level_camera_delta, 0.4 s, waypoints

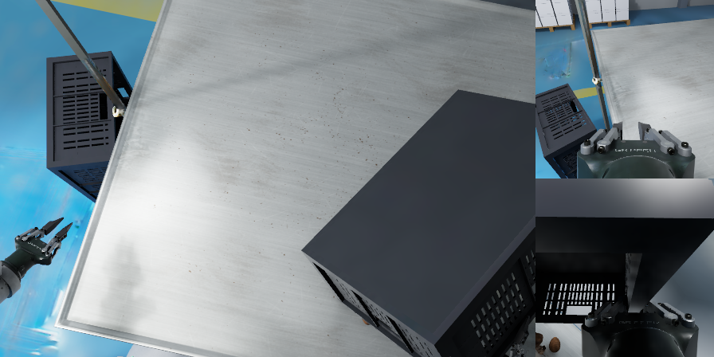R 514 1064 20, 38 -35 86, 52 -68 -51, 16. L -478 1175 239, 37 59 72, 88 2 -47, 24. Camera 1350, 0 96 28, 100 0 0

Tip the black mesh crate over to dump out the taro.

R496501502500499500484 L500500500500500500501
